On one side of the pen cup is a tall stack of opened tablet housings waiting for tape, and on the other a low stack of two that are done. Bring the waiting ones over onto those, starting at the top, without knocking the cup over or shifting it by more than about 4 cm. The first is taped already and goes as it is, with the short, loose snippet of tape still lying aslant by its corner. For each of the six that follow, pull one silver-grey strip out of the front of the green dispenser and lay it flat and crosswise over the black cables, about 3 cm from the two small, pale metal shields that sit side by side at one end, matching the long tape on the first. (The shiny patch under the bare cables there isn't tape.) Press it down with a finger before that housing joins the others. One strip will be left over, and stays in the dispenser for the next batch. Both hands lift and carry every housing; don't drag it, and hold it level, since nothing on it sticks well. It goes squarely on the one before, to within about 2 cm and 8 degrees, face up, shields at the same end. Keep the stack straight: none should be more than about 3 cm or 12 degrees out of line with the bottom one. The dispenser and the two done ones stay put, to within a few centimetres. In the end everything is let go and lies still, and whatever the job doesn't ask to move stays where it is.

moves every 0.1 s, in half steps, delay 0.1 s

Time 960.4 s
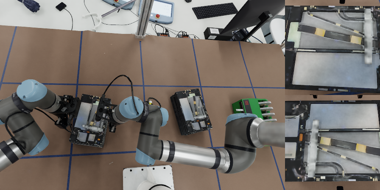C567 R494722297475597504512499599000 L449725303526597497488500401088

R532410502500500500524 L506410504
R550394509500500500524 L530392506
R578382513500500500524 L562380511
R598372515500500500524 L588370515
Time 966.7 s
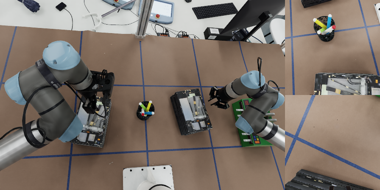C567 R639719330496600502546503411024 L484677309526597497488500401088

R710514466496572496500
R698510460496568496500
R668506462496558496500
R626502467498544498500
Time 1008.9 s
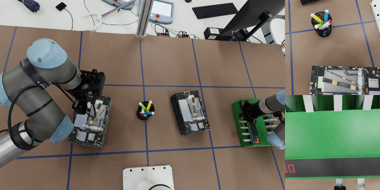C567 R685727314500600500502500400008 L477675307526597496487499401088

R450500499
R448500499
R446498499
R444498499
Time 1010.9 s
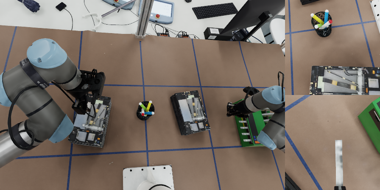C567 R662720314500600500592500462008 L477675307526597496487499401088

R494498500500292500491
R494498500500334500491
R494498500500374500491
R494498500500416500491
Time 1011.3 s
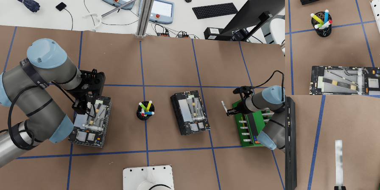C567 R661720314500600500595500531008 L477675307526597496487499401088

R496498500500452500491
R496498500500476500491
R496500498500488500491
R496500498
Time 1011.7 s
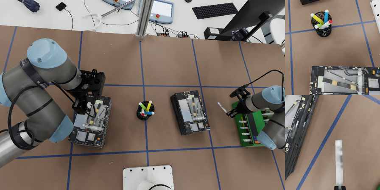C567 R661720314500600500583500556008 L477675307526597496487499401088

R496500498
R496498500
hold
hold
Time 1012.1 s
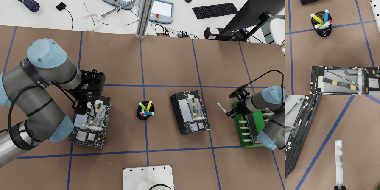C567 R661720313500600500582500557008 L477675307526597496487499401088

hold
hold
hold
R498502500500498500491
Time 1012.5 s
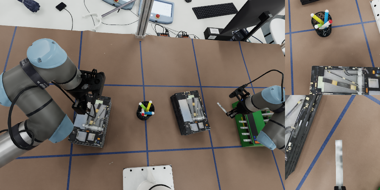C567 R661720314500600500582500557008 L477675307526597496487499401088

R488504500500488500491
R474506502500474500491
R458510502500456500491
R440512501500440500491
R426516499500424500491
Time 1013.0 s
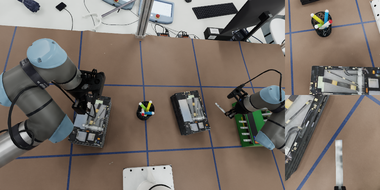C567 R658720314500600500577500564008 L477675307526597496487499401088

R414518497498414498491
R404518495498404498491
R398518491500400498491
R396516489500398500491
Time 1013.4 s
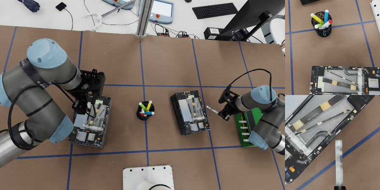C567 R648721314500600500550500586008 L477675307526597496487499401088

R398514487500402500491
R406514485500408500491
R416512485500418500491
R430510487500432500491
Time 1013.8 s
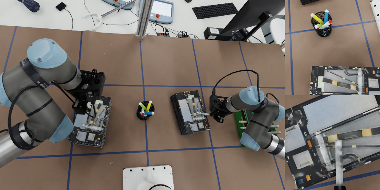C567 R634723312500600500507500600008 L477675307526597496487499401088

R448508489500448500491
R468506494500466500491
R482504496500480500491
R492504498500490500491
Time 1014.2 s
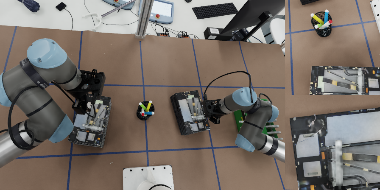C567 R628724311500600500487500599008 L477675307526597496487499401088

R498504498
hold
hold
hold
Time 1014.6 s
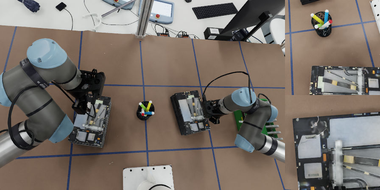C567 R627724311499600500485500599008 L477675307526597496487499401088

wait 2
R502508500
R502514498
R502518498
R502518498
R500514500500500498516
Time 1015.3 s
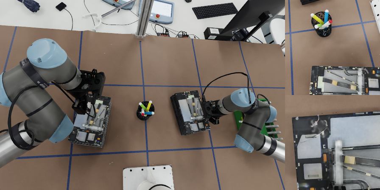C567 R627725311500600500485500599008 L477675307526597496487499401088

R500510500500500498516
R500506500500500500516
R500502500500500500516
R498496500498500500507
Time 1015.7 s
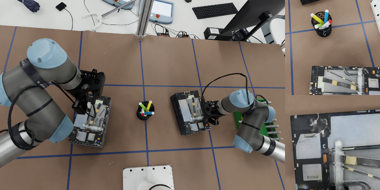C567 R628727310500600500485500599021 L477675307526597496487499401088

R496492502
R488492504
R482494508
R476496510
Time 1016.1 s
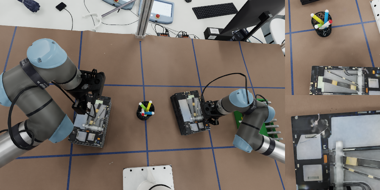C567 R627727310500600500484500599024 L477675307526597496487499401088

R474498512
R472498514
R470500514
R470500512
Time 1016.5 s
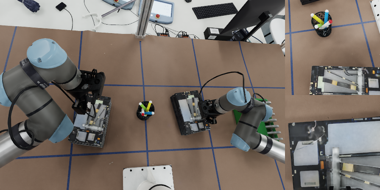C567 R624726311500600500484500599024 L477675307526597496487499401088

R470500512
R474500510
R480500508
R488500504
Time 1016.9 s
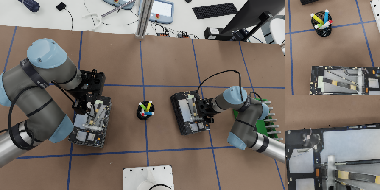C567 R620727313500600500484500599024 L477675307526597496487499401088

R494502502
hold
hold
R498502500
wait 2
R498502500
hold
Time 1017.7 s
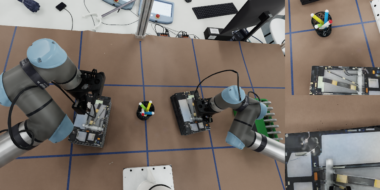C567 R619727313500600500485501599024 L477675307526597496487499401088

R500502500
hold
R500502500
R500504500
hold
R500500500
hold
R500498500
R502496498
R502494498
R504492498
R504492498
R504492498
R512486504
R518478508
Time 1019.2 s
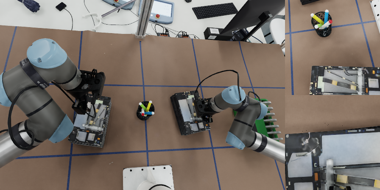C567 R619727313500600500485500599024 L477675307526597496487499401088

R544454528498498514500
R570432545496494530500
R591416561492492544500
R607406569491490552500
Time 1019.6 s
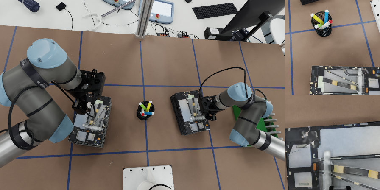C567 R624721317493600498483501599024 L477675307526597496487499401088

R587426555494492542500
R566448537496494530500
R540468520498496516500
R522484510498498508500
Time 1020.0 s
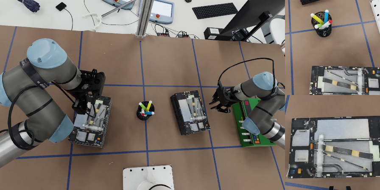C567 R633713323477597495480501598024 L477675307526597496487499401088

R512492506
R508496502
R506498502
hold
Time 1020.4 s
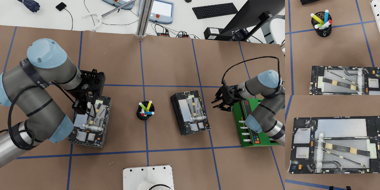C567 R635712324475597494480501598024 L477675307526597496487499401088

hold
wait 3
L510508508502498500500
L542528526502494502500
R496500498 L591560553500490504500
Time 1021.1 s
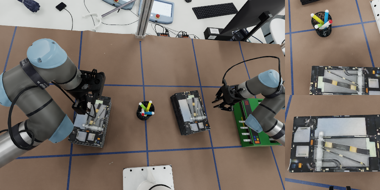C567 R636712324475597494480501598024 L477675307526597496487500401088

R496500498 L655594580500484506500
L725622594500480506500
L695602576500484504500
L747612569500480504500
